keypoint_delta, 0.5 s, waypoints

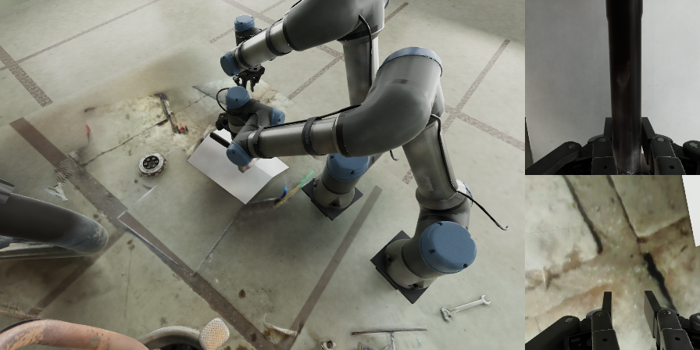R -65 814 952, 1 100 0, -89 1 -46, 30. L -80 852 609, -1 100 0, 64 1 77, 25. Camera 941, 0 86 52, 100 0 0

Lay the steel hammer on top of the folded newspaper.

R500500500496500498504500502 L497541520484499480516500518
